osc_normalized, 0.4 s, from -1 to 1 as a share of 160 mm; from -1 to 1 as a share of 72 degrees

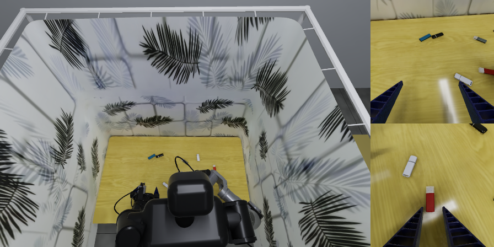R 290 -11 37, 24 58 -78, 92 -38 1, 35. L 249 211 117, 82 -13 -55, -16 -99 -1, 103. Camera -82 0 1422, 51 -4 -86, -7 -100 0

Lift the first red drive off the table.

[-0.004, 0.022, -0.040, 0.000, 0.000, 0.000, 0.32, 0.000, 0.000, 0.000, 0.000, 0.000, 0.000, -1.00]
